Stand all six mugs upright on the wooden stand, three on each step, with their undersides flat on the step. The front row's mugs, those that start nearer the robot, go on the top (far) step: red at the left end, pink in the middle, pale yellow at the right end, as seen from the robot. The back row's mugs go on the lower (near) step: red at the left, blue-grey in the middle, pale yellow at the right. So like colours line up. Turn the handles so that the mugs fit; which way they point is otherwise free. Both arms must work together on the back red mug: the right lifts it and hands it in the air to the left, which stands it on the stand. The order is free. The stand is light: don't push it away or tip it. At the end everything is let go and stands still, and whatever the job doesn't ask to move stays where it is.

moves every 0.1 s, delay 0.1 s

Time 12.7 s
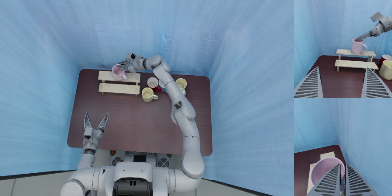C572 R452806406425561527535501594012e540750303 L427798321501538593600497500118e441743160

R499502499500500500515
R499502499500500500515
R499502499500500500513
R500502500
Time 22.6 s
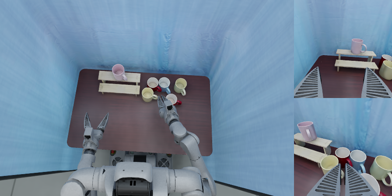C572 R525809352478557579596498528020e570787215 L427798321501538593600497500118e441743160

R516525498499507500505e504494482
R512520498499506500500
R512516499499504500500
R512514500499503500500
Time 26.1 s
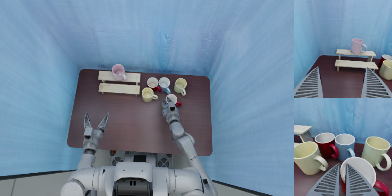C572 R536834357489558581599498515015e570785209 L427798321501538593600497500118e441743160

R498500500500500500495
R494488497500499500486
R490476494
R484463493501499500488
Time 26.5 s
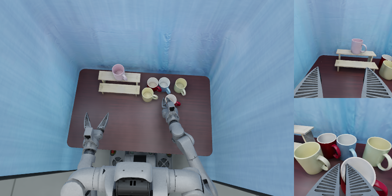C572 R534832356488559580599499516014e570785209 L427798321501538593600497500118e441743160

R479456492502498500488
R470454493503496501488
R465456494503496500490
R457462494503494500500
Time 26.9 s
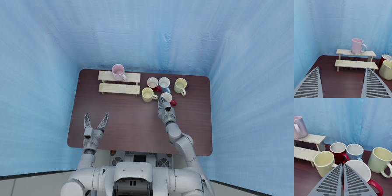C572 R526818353485558580598499519003e567787211 L427798321501538593600497500118e441743160

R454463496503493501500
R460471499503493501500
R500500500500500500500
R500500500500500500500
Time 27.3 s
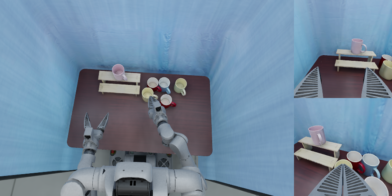C572 R508806350477555580596499528000e559790218 L427798321501538593600497500118e441743160

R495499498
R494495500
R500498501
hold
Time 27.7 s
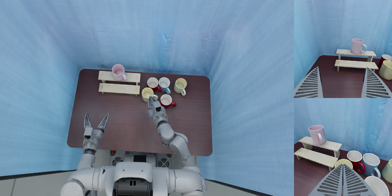C572 R508806350477555580596500528000e559790218 L427798321501538593600497500118e441743160

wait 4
R509508501499502499527
R518516502497504499527
R527524503495507498520
R527526502494508498500e500500500
R524525501494508499500e502500501
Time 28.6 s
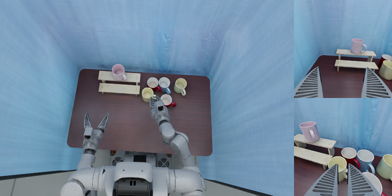C572 R514811351483559579598499522026e558790218 L427798321501538593600497500118e441743160

R518516502497506499500
R514511503497505500500
R512511502496505500500
R511511501496505499500
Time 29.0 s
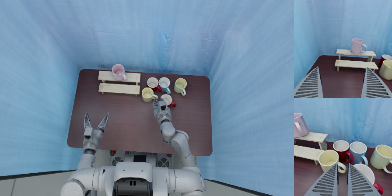C572 R521818351490564576599498514026e557791219 L427798321501538593600497500118e441743160

R509509501497504500500e497501505
R507507501498503500500e501501504
R509505503499503499500
R506504502
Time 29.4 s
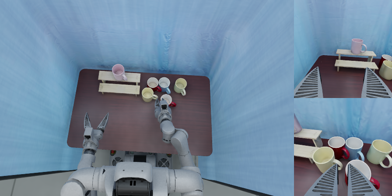C572 R524821351494567574600498509026e554791220 L427798321501538593600497500118e441743160

R505504501498502500500
R506505501
R505504501498502500500
R504504501
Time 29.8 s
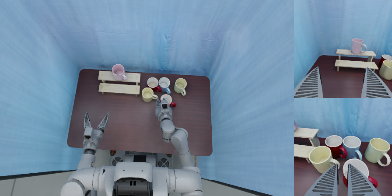C572 R526823351496568573600498507026e552792222 L427798321501538593600497500118e441743160

R502503501
R502502501
R502501501
hold
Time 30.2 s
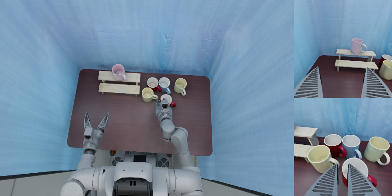C572 R527823351497569572600498507026e551792222 L427798321501538593600497500118e441743160

hold
hold
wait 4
R499507503
R499515507
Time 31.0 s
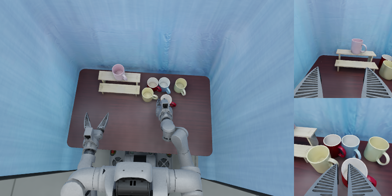C572 R527824352497569573600498506026e552792222 L427798321501538593600497500118e441743160

R500519509
R501517509
R501511506
R500509505
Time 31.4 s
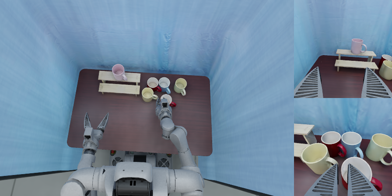C572 R527830355497569572600498506026e556791222 L427798321501538593600497500118e441743160

R499509505
R500507503
R500504502
R499503501
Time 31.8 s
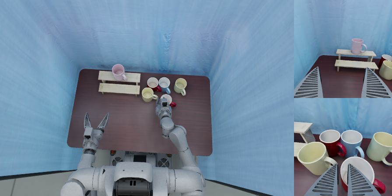C572 R527833356497569572600498506026e557791223 L427798321501538593600497500118e441743160

R499502501500500500483
R500500501500500500483
R500500500500500500492
hold
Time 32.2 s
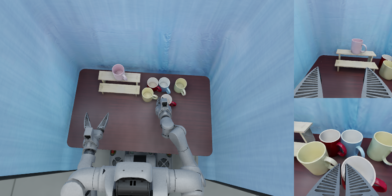C572 R527834357497569572600498506012e557791223 L427798321501538593600497500118e441743160

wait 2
R500500500500500500489
R500500500500500500489
R500500500500500500489
hold
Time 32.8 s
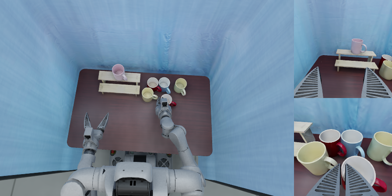C572 R527834357497569572600498506012e557791223 L427798321501538593600497500118e441743160

hold
R500498500
R500495500
R500492500
R499490500
R500492501
R500496501
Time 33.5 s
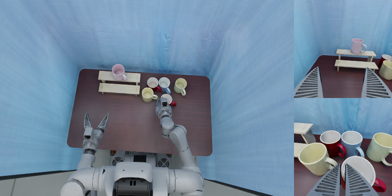C572 R527832356497569572600498506011e556791224 L427798321501538593600497500118e441743160

R501498501
R501498501
R501498501
R501498501
R501498501
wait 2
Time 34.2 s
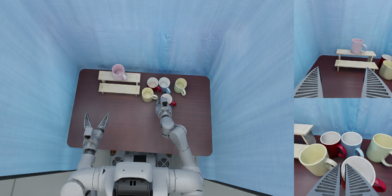C572 R527831357497569572600499506011e556792224 L427798321501538593600497500118e441743160

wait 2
R501489497
R501477493501499500490
R492464489503495500490
R484458484504492500490
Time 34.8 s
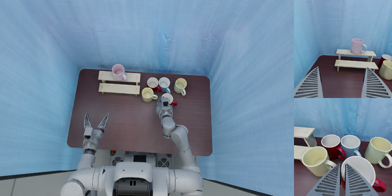C572 R527824355496568573600498508011e555792225 L427798321501538593600497500118e441743160

R471460483505488501490
R461464484505485501490
R460475487504485501490
R466481494505487500490
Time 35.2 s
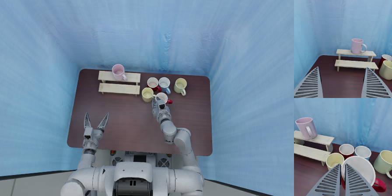C572 R515809349482563576597498524011e557792226 L427798321501538593600497500118e441743160

R465485495504488501490
R479490498503493500490
R478491499503493501490e525494515
R469490499503490501490e530492521
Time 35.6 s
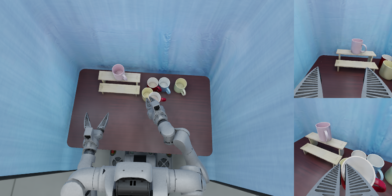C572 R503804347471559575592497538011e563791230 L427798321501538593600497500118e441743160

R467490500503489500490
R480492502502494500490
R477493501501494501490e514494519
R468495500501491501490e517492525
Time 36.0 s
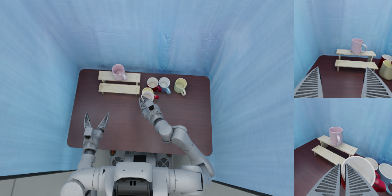C572 R492801347461557572587497549011e570789237 L427798321501538593600497500118e441743160

R467492505503490501490
R479493505502494501490
R478494504502495501490
R468496503501492501490e505492527
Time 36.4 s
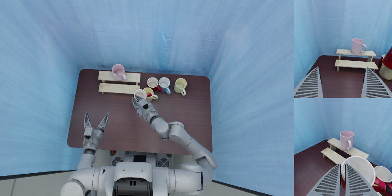C572 R481799347453555569581496558011e574786245 L427798321501538593600497500118e441743160

R462493504501490501490e505490534
R480493508502495500490
R478494507502495501490
R467496505501493501490
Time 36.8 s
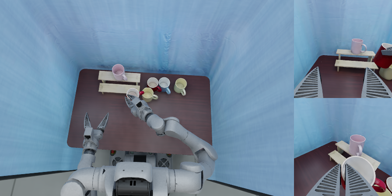C572 R470797348446554565575496566011e575784254 L427798321501538593600497500118e441743160

R461493507501491501490e491491532
R476493507501494501490e499491524
R478493510501495501490
R469498508500494500490
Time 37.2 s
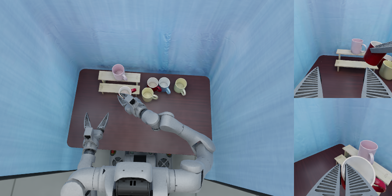C572 R458796350439554559568496574011e572781264 L427798321501538593600497500118e441743160

R461496509501492500490
R475495507501495501490e492491521
R476495509500496501490
R470498512500495500490
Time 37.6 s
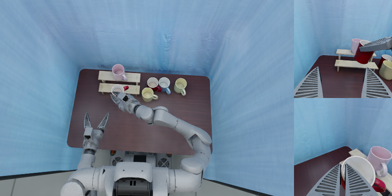C572 R446796352435554553561496579011e567779273 L427798321501538593600497500118e441743160

R463496514500493499490
R475494510500495500490
R476495513501496500490
R470500515500495499490
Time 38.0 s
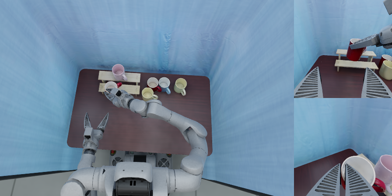C572 R436796357432555548555495583011e560774281 L427798321501538593600497500118e441743160

R465498518499494499490
R477495513500496500490
R479496517500497499490
R475501522499496498490
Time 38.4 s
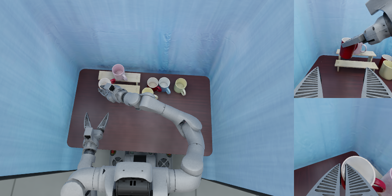C572 R427797362430557543550495586011e554770288 L427798321501538593600497500118e441743160

R471500527499496498490
R481497518
R487498521500498498490
R488504529499497496490
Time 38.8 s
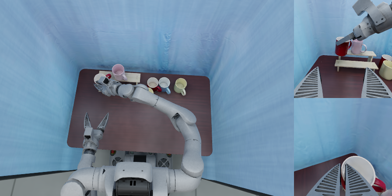C572 R419799371430560539546496589011e545761296 L427798321501538593600497500118e441743160

R489502535499498496490
R491497524
R497498518500499498490
R501502517
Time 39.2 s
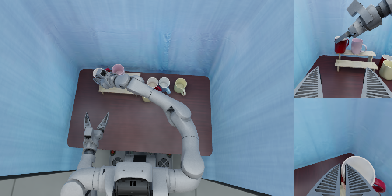C572 R416800381432564536544496590011e538753301 L427798321501538593600497500118e441743160

R503501519500499498490
R502501514
R501500511500500498490
R500501509
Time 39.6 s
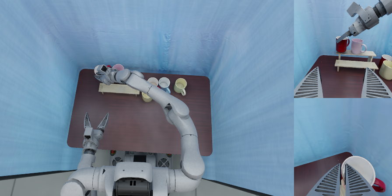C572 R418801386434566535543496590011e535749303 L427798321501538593600497500118e441743160

R500501507
R500501506
R500501505500499499490
R499501504
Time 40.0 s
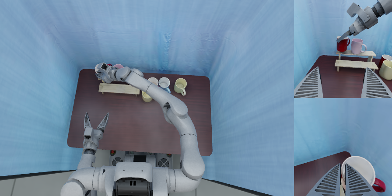C572 R419802390435568534543496590011e533747304 L427798321501538593600497500118e441743160

R499500505
R499500504
R500501503
R499500501
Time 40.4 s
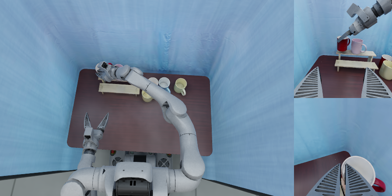C572 R419802391435568534543496590011e532745304 L427798321501538593600497500118e441743160

hold
hold
hold
hold
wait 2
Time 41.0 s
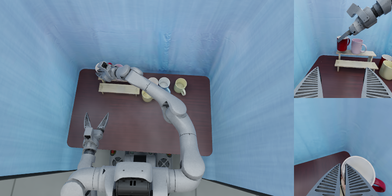C572 R419802391435568534543495590011e532745304 L427798321501538593600497500118e441743160

hold
R500504500
R500508501
R500510500
R500512499
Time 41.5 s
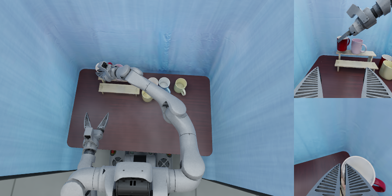C572 R419803392435568535542495590011e532745304 L427798321501538593600497500118e441743160

R500510498
R500508498
R500506498
R500505498
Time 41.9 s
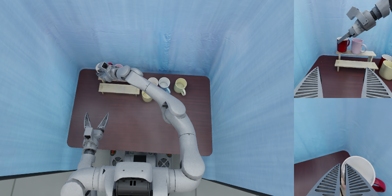C572 R419805393435568535542495590011e531746304 L427798321501538593600497500118e441743160

R500504497500499499516
R500503497500499499516
R500502498499500500515
hold
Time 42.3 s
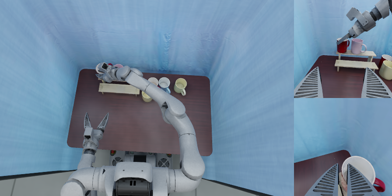C572 R419806392435568534542494591023e531746304 L427798321501538593600497500118e441743160

hold
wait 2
R503492498501500503500
R507484496502500506500
R515480496504501508500
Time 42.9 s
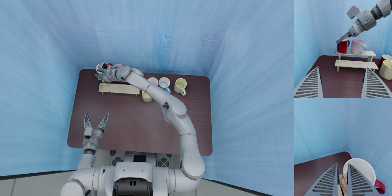C572 R419803391433566534541495591025e534747303 L427798321501538593600497500118e441743160

R518478495504501509500
R526486490502506505500
R532494486500511501500
R527503484499509499500
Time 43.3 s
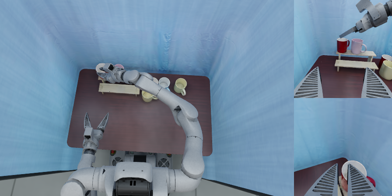C572 R424793389428557540545495589025e547754302 L427798321501538593600497500118e441743160

R527511483499509498510e510527480
R531513483498512498510e506532474
R527518480497511499506
R527520480497510499500
